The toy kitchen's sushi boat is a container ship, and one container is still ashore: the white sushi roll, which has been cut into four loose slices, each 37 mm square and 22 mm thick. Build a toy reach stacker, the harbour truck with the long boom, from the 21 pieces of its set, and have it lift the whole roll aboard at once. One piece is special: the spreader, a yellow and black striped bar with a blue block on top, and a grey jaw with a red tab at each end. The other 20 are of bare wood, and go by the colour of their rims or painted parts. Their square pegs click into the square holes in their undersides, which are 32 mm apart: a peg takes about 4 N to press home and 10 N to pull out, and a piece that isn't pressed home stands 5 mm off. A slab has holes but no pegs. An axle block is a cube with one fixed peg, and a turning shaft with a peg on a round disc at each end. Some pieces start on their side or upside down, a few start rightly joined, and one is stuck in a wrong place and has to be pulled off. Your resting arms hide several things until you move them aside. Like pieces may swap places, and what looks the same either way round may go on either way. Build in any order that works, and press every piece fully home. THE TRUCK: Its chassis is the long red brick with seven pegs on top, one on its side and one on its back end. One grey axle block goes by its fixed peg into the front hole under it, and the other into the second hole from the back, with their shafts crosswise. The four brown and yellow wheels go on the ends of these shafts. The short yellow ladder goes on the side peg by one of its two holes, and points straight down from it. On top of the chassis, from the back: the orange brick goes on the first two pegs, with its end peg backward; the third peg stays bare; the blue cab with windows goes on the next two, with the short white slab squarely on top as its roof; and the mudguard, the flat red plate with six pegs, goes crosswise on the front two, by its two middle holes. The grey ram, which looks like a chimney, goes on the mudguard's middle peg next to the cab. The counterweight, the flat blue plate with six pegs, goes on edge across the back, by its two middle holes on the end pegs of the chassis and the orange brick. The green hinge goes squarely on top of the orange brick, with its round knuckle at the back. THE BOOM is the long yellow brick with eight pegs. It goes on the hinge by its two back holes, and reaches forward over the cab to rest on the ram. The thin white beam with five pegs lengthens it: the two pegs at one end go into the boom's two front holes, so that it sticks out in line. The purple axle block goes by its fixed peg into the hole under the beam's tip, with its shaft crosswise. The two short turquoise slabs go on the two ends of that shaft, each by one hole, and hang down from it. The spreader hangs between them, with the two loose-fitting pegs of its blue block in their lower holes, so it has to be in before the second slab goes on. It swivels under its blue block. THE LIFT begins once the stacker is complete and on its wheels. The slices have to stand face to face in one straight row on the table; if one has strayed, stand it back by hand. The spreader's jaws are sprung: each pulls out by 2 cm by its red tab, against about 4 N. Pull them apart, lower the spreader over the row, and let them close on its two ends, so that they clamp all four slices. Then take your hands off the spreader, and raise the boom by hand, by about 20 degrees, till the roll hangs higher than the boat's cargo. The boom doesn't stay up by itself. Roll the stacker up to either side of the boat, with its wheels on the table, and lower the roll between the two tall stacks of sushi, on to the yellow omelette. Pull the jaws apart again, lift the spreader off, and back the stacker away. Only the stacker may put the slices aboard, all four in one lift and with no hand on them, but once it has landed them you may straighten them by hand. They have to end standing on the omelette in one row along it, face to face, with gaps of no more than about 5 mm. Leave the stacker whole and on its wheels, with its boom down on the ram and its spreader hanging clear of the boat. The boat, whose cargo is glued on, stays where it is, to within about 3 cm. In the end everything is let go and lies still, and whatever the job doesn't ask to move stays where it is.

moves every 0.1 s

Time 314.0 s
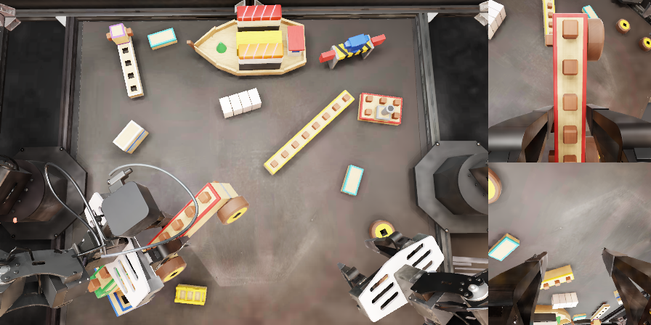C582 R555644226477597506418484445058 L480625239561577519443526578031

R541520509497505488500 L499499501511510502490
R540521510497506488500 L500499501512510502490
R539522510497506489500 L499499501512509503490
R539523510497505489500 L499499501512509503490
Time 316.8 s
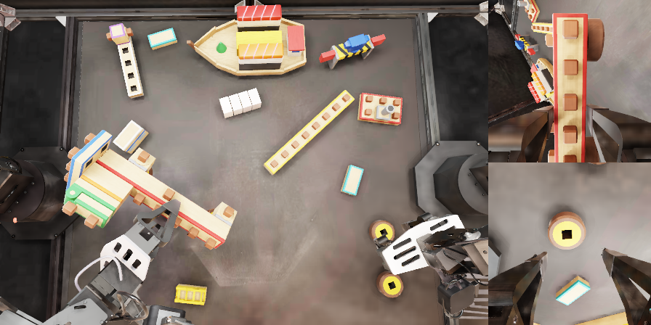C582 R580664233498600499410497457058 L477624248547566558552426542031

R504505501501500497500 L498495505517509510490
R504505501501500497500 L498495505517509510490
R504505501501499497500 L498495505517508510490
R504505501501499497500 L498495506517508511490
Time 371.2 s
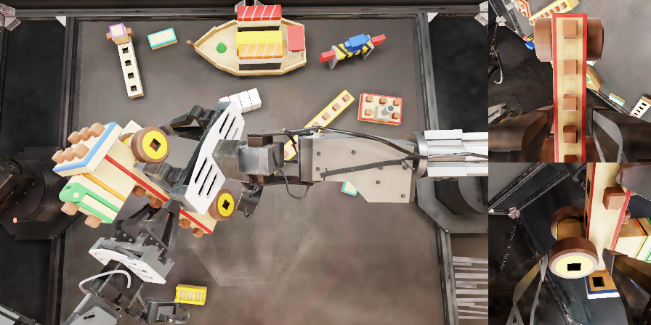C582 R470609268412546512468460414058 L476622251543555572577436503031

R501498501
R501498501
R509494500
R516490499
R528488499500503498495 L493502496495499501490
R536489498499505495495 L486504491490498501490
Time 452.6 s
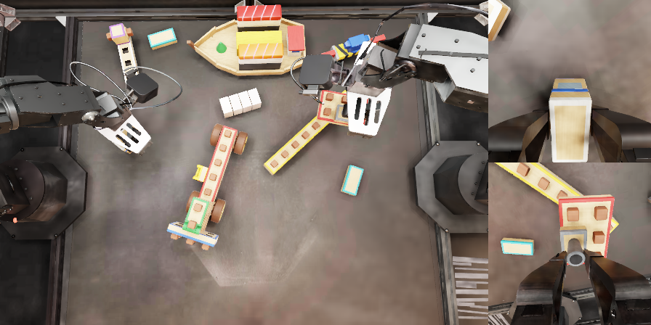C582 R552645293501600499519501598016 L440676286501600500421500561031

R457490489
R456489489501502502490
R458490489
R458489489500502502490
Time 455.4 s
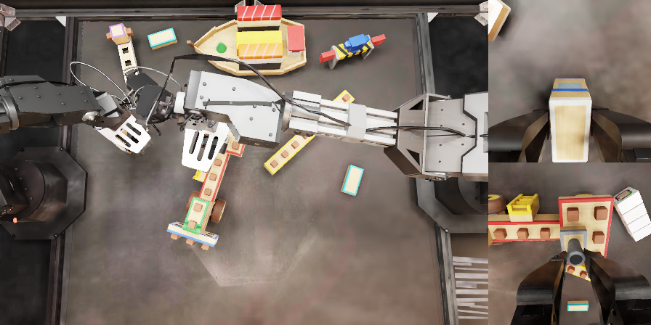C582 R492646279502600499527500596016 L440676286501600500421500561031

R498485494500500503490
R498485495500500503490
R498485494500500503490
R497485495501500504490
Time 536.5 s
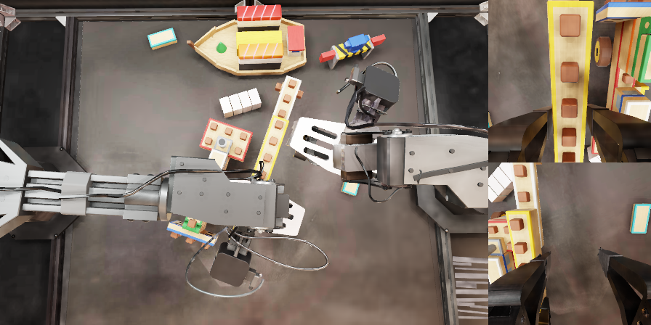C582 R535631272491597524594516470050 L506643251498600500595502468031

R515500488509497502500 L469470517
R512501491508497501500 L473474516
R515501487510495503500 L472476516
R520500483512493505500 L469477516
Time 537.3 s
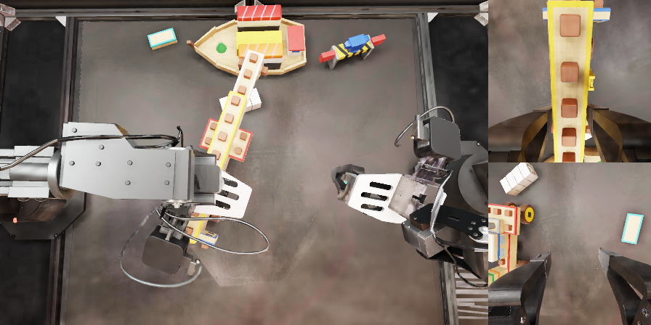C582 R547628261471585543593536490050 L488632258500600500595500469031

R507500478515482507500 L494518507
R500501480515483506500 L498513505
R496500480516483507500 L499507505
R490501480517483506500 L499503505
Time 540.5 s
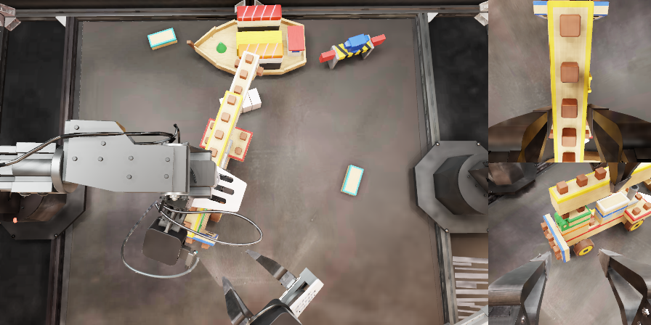C582 R500630225436551558568501573050 L487636259500600500595500469031

R498507505
R499505504
R499504504
R499504504
R499504504
R499504504
R499504504
R500503503
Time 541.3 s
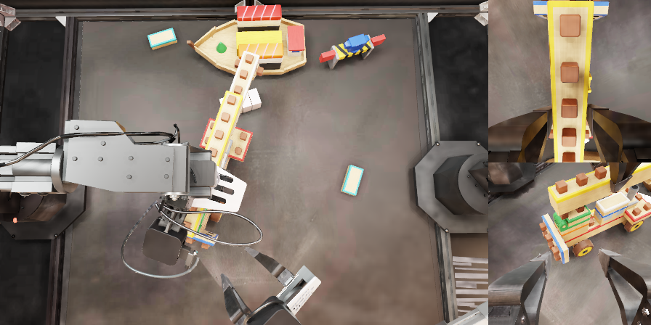C582 R500631226437550559568500573050 L487636259500600500595500469031

R500502502
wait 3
L500502500
L500503500
L500503500
L499505500
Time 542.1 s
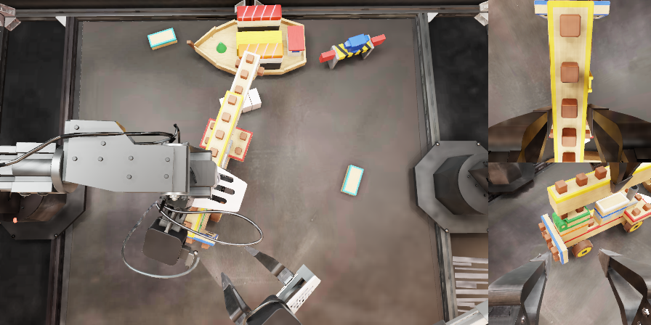C582 R500631226437550559568500573050 L487636259501600500595499469031

L499506500500500500490
L498507500
L498506500
L498504500
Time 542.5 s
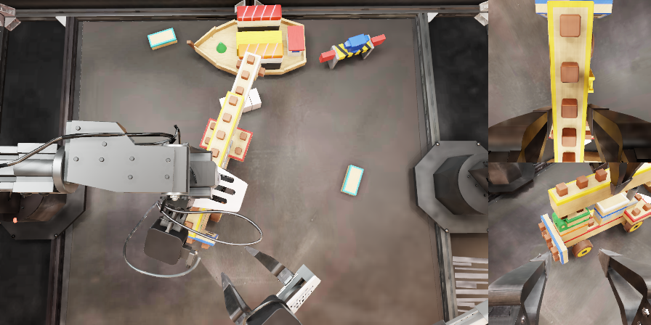C582 R500631226437550559568500573050 L487637259501600500595499469031

L497503500
L497503500
L497503500
L497503500
L497503500
L498503500
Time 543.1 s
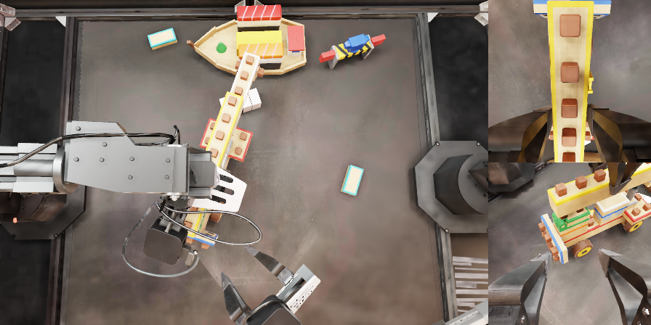C582 R500632226437550559568500573050 L487637259501600500595499469031

L499502500
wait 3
L500501500
L500502500
L500503500
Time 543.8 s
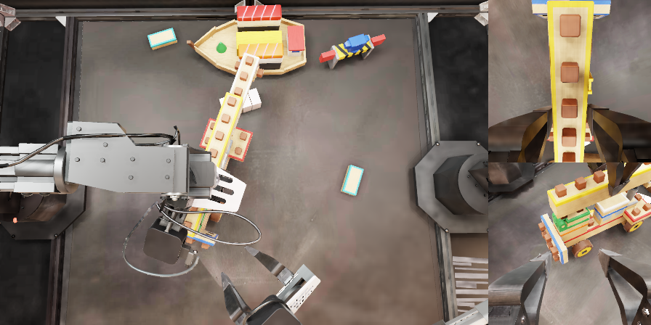C582 R500632226437550559568500573050 L487638259501600500595499469031

L500503500
L500504500
L500504500
L500503500
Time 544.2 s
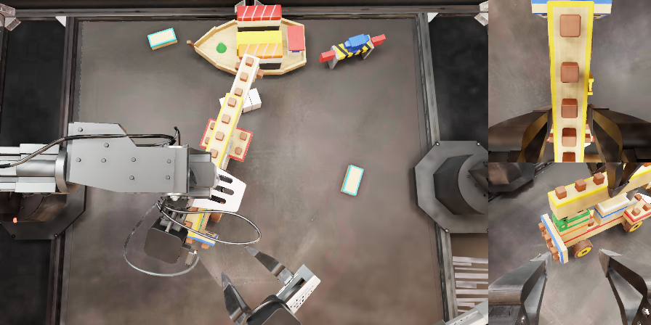C582 R500632226437550559568500573050 L487639259501600500595499469031

L500503500
L500504500
L500504501
L500504501
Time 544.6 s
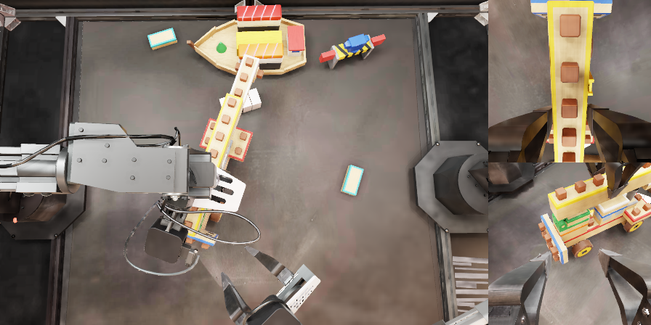C582 R500632226437550559568500573050 L487639259501600500595499469031

L500505501
L500503500
L500503500
L500502500
L500502500
L500502499
L500502500
L500502500
L500502499
L500502500
L500502500
L500502500
L500502500
L500502499
L500502500
L500502500
L500502500
L500502500
L500502500
L500502500
L500502499
L500502500
L500502500
L500502500
L500502500
L500502500
L500502500
L500503500
L500503499
L500503500
L500502500
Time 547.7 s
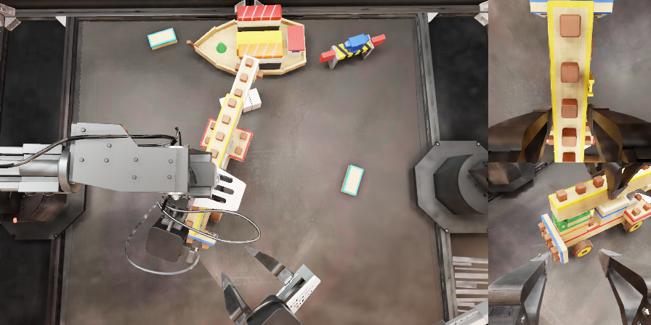C582 R500632226437550559568500573050 L487640260501600500595499469031

hold
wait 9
L500503500
L500504500
L500505500
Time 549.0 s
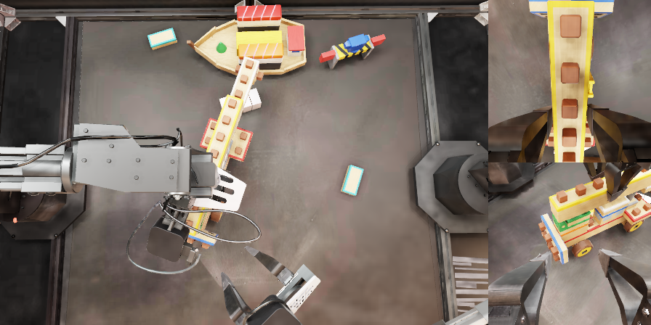C582 R500632226437550559568500573050 L487641260501600500595499469031

L500506500
L500507500
L500507499
L499509498
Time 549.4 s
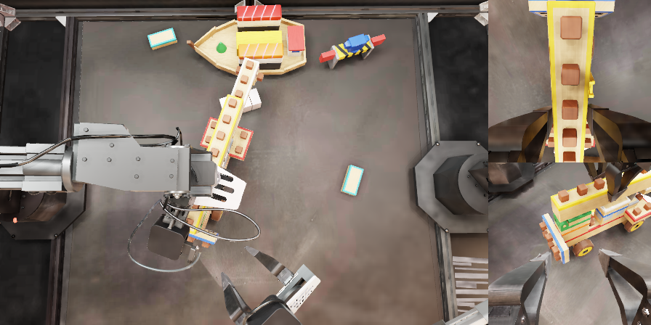C582 R500632226437550559568500573050 L487641260502600500595498469031

L500510498
L499512498500501501490
L500513498
L500513498
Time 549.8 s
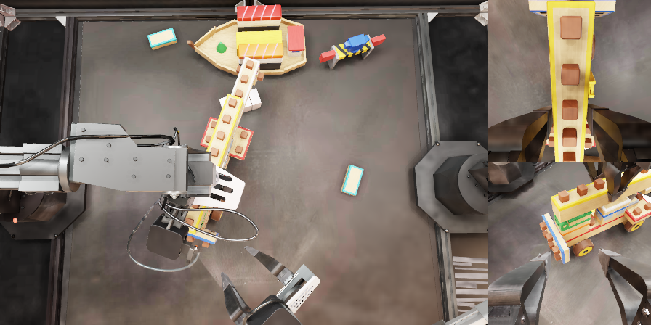C582 R500632226437550559568500573050 L487642260503600500595497469031

L500512497
L500512497
L500512497
L500512498
L500512498
L500512498
L500512498
L499513498501500502490
L498514498502500503490
L498515498503500503490
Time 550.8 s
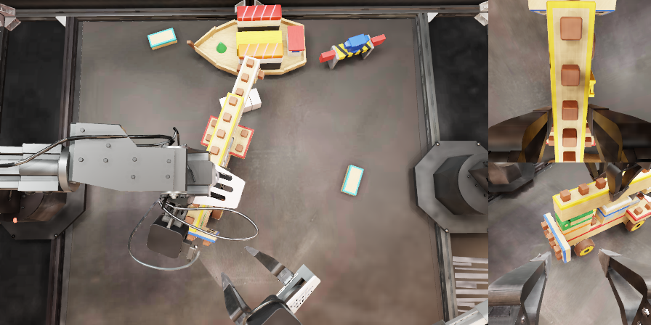C582 R500632226437550559568500573050 L487642261504600502595497469031

L496516496503500504490
L496516494502500504490
L496516494501501504490
L496516494500501505490
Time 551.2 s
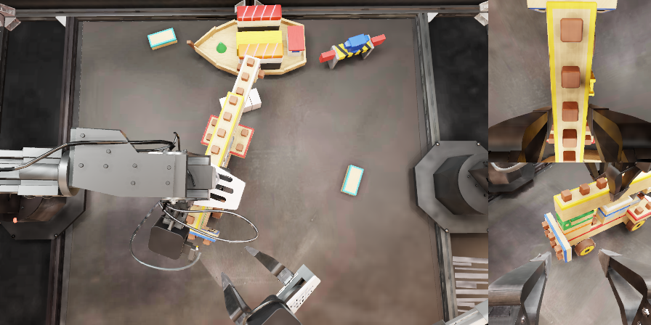C582 R500632226437550559568500573050 L487642261504600505595498469031

L496515494500501505490
L496515494500501504490
L496515494499501504490
L496515494499501504490
L496515494499501504490
L496515494499500504490
L496515494499500504490
L496515494499501504490
L496515494499501504490
L496515494499501504490
L496515494499500504490
L496517495500500505490
L496519495501500506490
L495520495502500506490
L494522495502500506490
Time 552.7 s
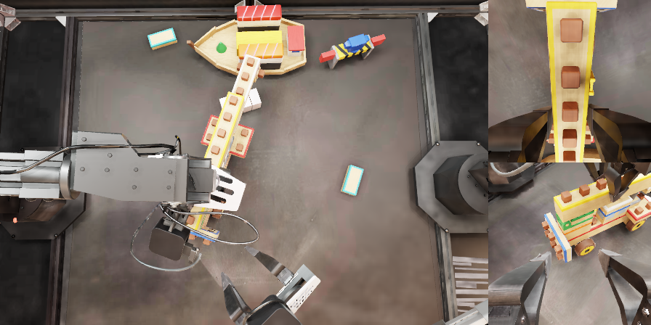C582 R500632226437550559568500573050 L487642261503600507595499469031

L495521495501501506490
L495520495501500506490
L495519495500500506490
L495519495500500506490
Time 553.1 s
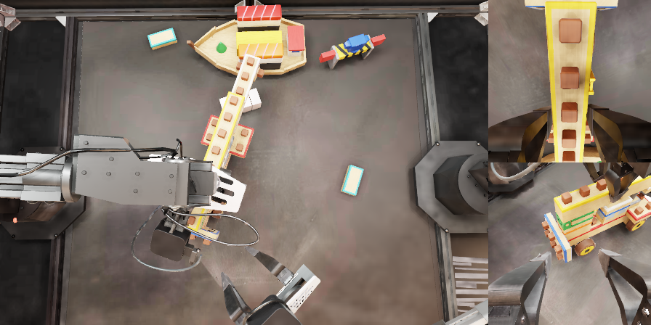C582 R500632226437550559568500573050 L487642261503600508595500469031

L495519495500500506490
L495519495500501506490
L495519495499500506490
L495519495499500506490
L495515495499500506490
L495511495499500506490
L495507495499500506490
L495503495499500505490
L495503495499501504490
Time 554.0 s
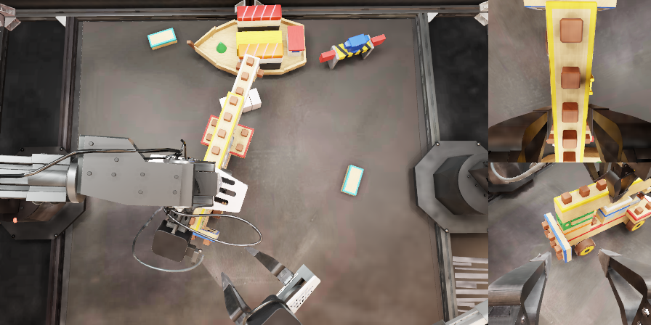C582 R500632226437550559568500573050 L487642261501600508595502469031

L494505495499501504490
L495504495499500503490
L495504495500500503490
L495505495499501504490
L495505495499501504490
L495505495499500503490
L495505495499500503490
L495505495499501503490
R508502500 L495505495499501503490
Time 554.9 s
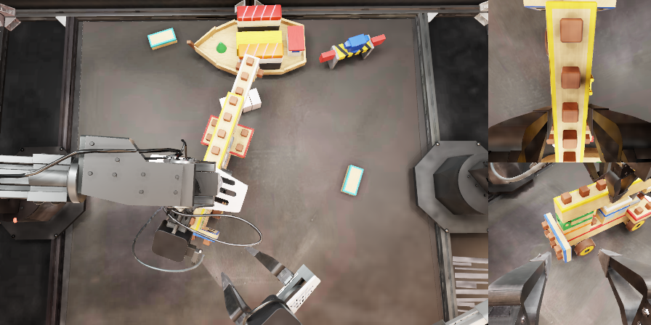C582 R500632226437550559568500573050 L487642261501600508595502469031

R517504501 L495505495499500503490
R529503500 L495504495499500503490
R538499497 L495505495499501503490
R530498495 L495505495499501503490
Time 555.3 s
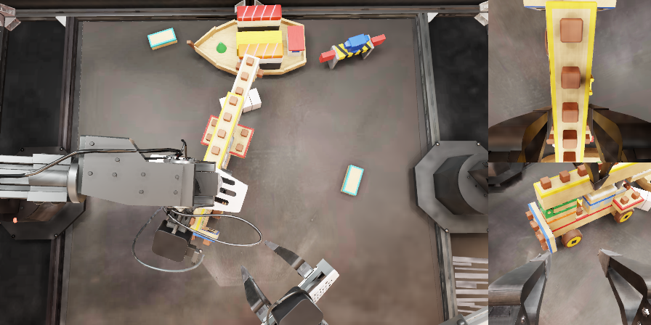C582 R509635227438550560569499572050 L487642261501600508595502469031

R531499496498498500500 L495505495499500503490
R535501499496498499500 L495505495500500503490
R535501499495497499500 L495505495499501503490
R529503499490494498500 L493504488499500503490
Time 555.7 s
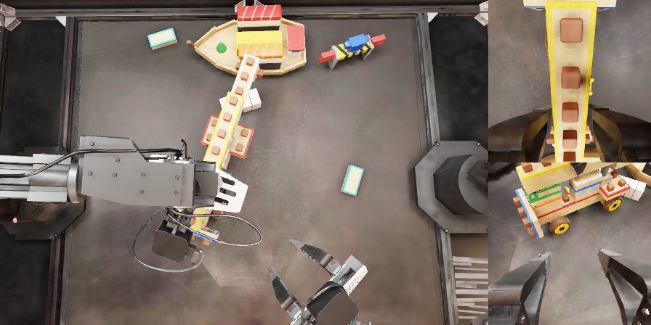C582 R520636228437554556567500574050 L487642261501600508595502469031

R525504501484492497500 L490503481499500503490
R519504505480493497500 L486503471499501503490
R516504509478495497500 L484501464499501503490
R511506515478498498500 L482502459499501503490
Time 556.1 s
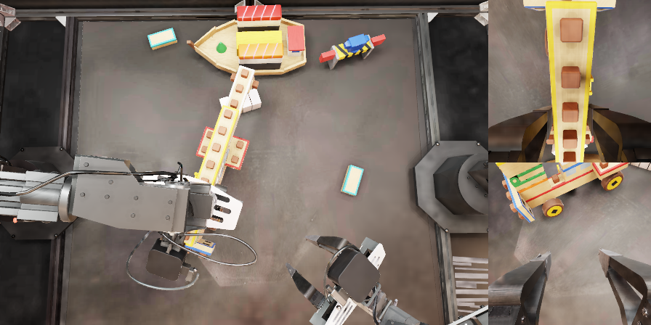C582 R526637230436567537562517577050 L485642253499600508595503470031

R509506515478499499500 L481502457
R505505515478500500500 L481503457
R503506514478500501500 L481502457
R500505514478501503500 L481503459
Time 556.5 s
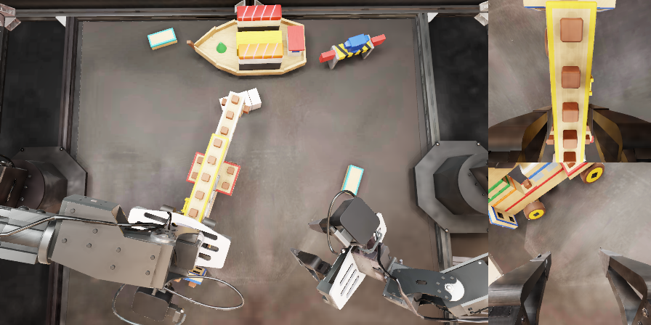C582 R528639235435574518562537569050 L480642240499600508595503470031

R499505514478502505500 L482503461
R498504514479503506500 L485502466
R497504513479504507500 L486502471
R496504512480504508500 L490502482
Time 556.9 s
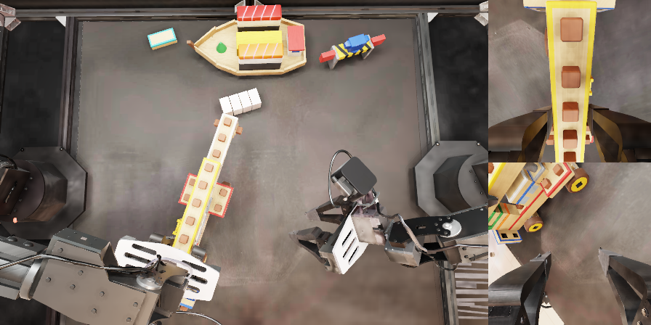C582 R527639241430572502561558554050 L477642230499600508595503470031

R495504513480504509500 L494502490
R495503512483504509500 L495503495500501501520
R495502511485505508500 L495502495500501501520
R496502508488504508500 L496502495500501501517
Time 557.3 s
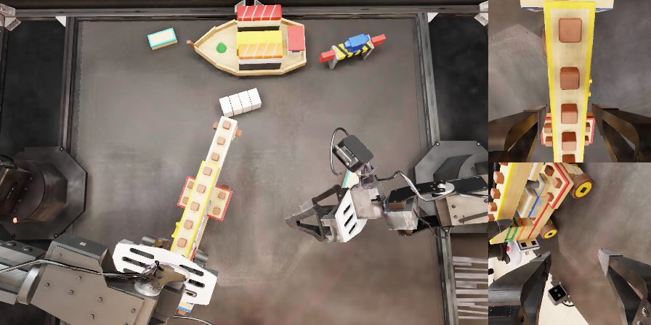C582 R525640245423564492557573537050 L476643229498600508595504469049

R496502508489504508500 L497501495
R496502509490505508500 L497501496
R496502509489505508500 L498500496
R495503510490506508500 L498500496
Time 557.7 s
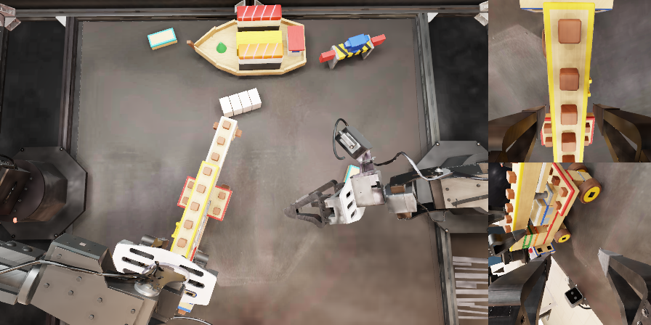C582 R524639248417555489551583524050 L476643229498600508595504469050

R495504510491506508500 L498500496
R494505512491507509500 L498500496
R494505514490509511500 L498500496
R493505518490511513500 L498500496
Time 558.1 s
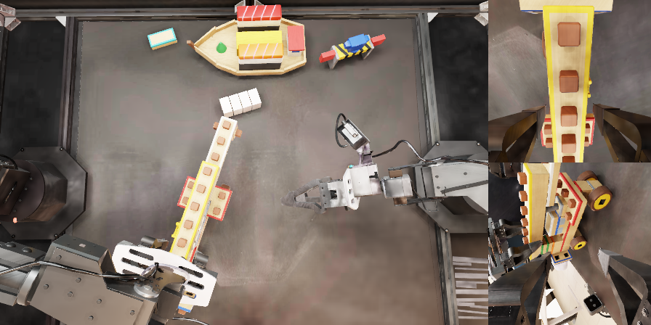C582 R522640252410542491542590509050 L476643229498600508595504469050

R492505521491512514500 L499500498
R491505524493514515500 L499500499
R490506525496515515500
R490506526499516515500
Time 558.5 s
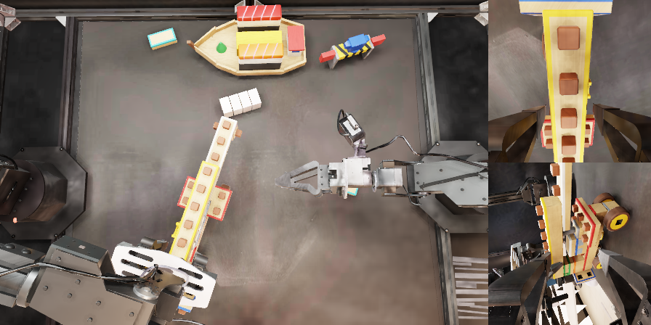C582 R518640260403525503525597495050 L476643228498600508595504469050

R490507527501517515500
R490507526504517514500
R489506524507516513500
R484504520507514511500
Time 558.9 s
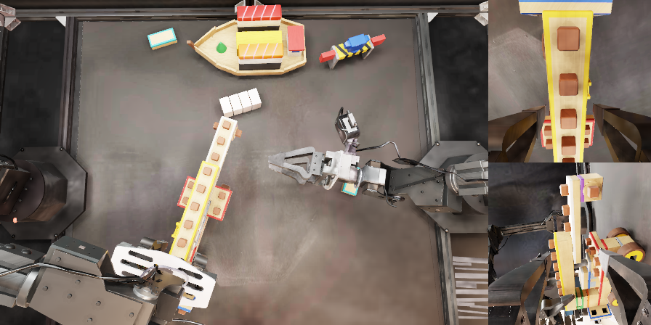C582 R514642270403508523507600495050 L475643228498600508595504469050

R483504515507510508500
R484503511505507506500
R488503508504505504500
R490502505503503502500
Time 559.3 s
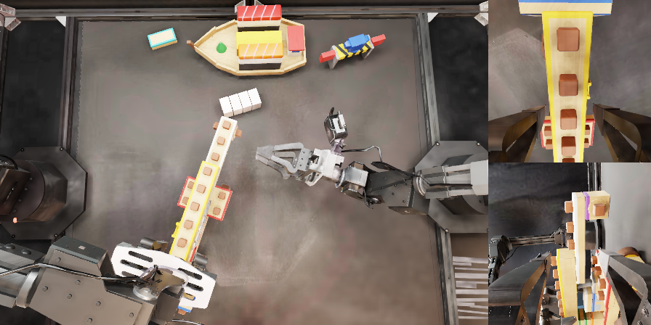C582 R509643273405501531500600498050 L475643228498600508595504469050

R491501504503502501500
R491502504503502500500
R492502505
R492502506
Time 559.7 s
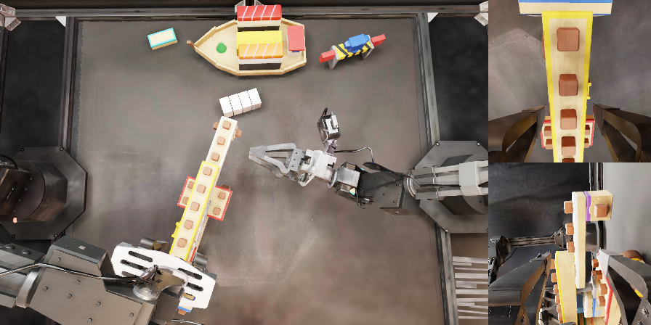C582 R506644273405500531499600499050 L475643228498600508595504469050

R493503506
R496502505
R498501504
R499501503
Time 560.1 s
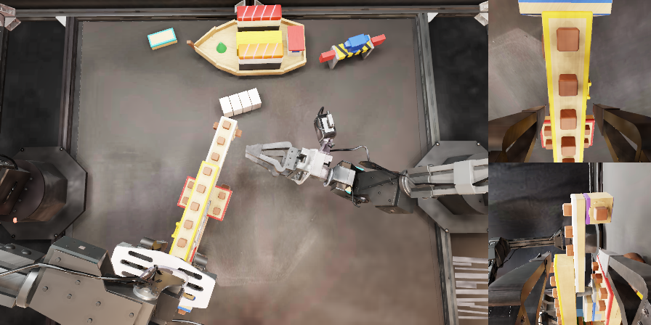C582 R504644274405500532499600499050 L475643228498600508595504469050

R500501503
R500501503
R500501503
R500501503
R500500503
R500501503
R500501503
R500501503
hold
R500499502
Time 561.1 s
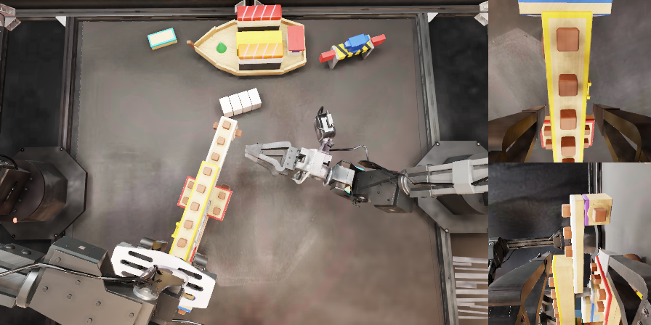C582 R504644274405500532500600500050 L475643228498600508595504469050

R500499502
hold
hold
hold
hold
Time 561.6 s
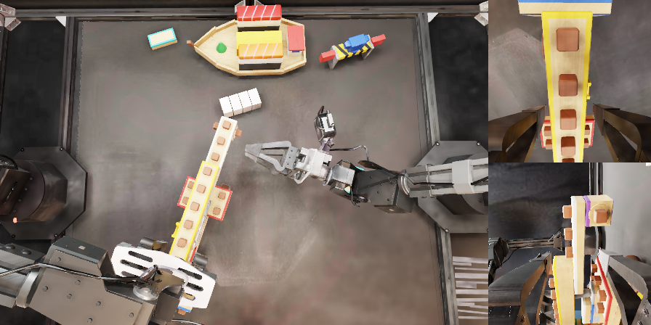C582 R504644275405500532500600500050 L475643228498600508595504469050

hold
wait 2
L500492500
L500484500
L502468499499497500495
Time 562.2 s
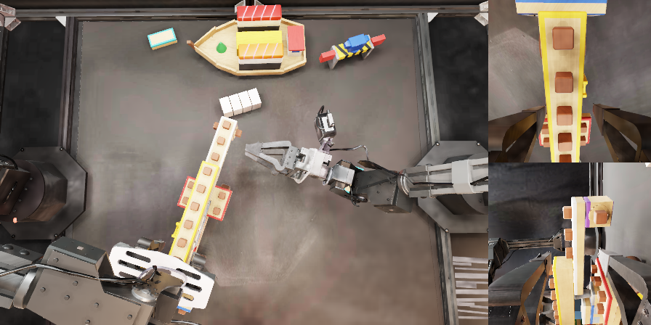C582 R504644275405500533500600501050 L475641228496600508595506469049

L503455499499495499495
L501448508499490498500
L500447518499486498500
L499462530499485498500
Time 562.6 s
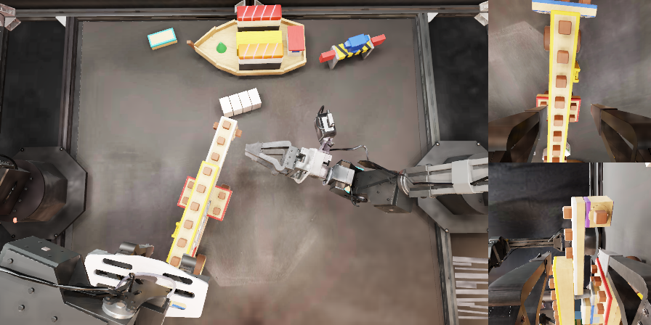C582 R504644275405500533500600501050 L474625231495600507598506479046

L499477541499484498500
L498487544499484498500
L496493545499484499500
L495497545499484499500
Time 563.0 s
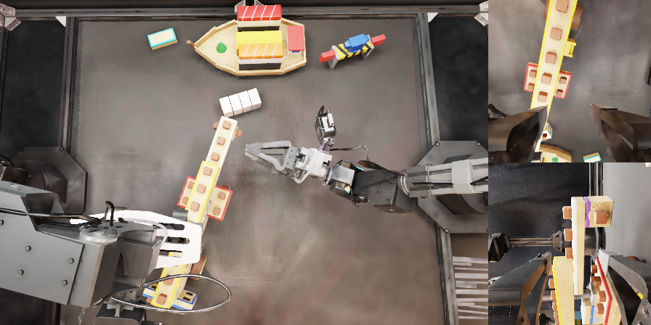C582 R504644275405500533500600501050 L472621245496600506600504497046

L496499542499484499500
L495500543500483500500
L495500543500482499500
L496500538500484499500
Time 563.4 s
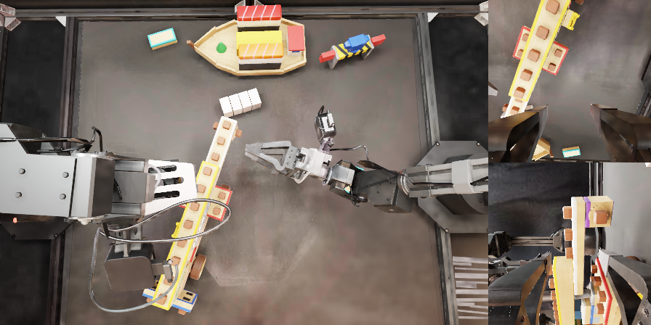C582 R504644275405500533500600501050 L470620259495600504599504516046

L496499539499483499500
L495500541499482499500
L496500536500484499500
L496500537500484499500
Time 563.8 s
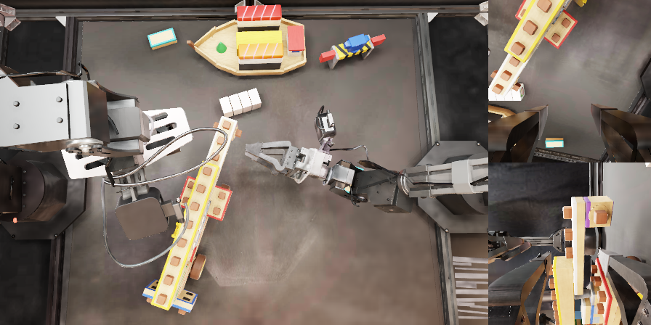C582 R504644275405500533500600501050 L467620271496600503594503534046

L496500539500483499500
L496500534500485499500
L497500536500483499500
L497500538500482499500
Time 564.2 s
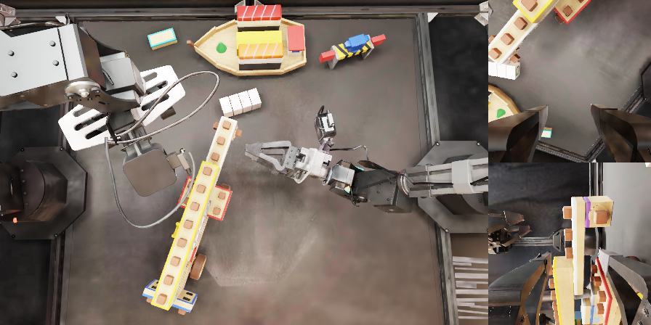C582 R504644275405500533500600501050 L465620282496600502586503551046

L499499533500485499500
L499501536499484500500
L499501538499482499500
L499501533500485499500
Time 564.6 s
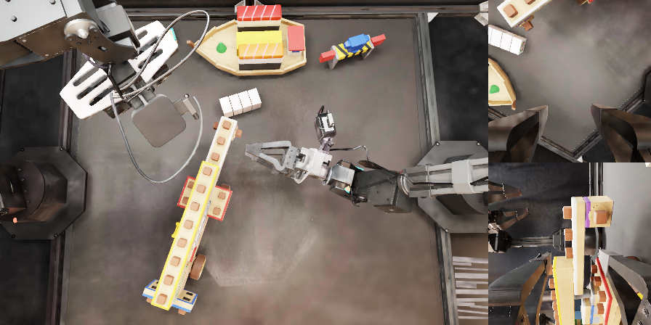C582 R504644275405500533500600501050 L463620293496600501575502566046

L498500536500484499500
L499500538500482499500
L498501533500485500500
L497501536500484500500
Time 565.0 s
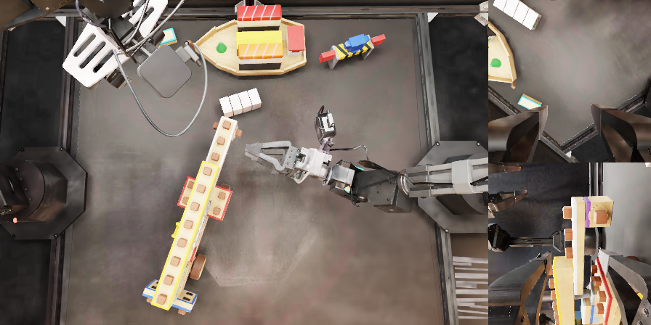C582 R504644275405499533500600501050 L462620304497600500562502579046

L497501539500483500500
L497501534500485499500
L496501537500484499500
L497500540500482499500
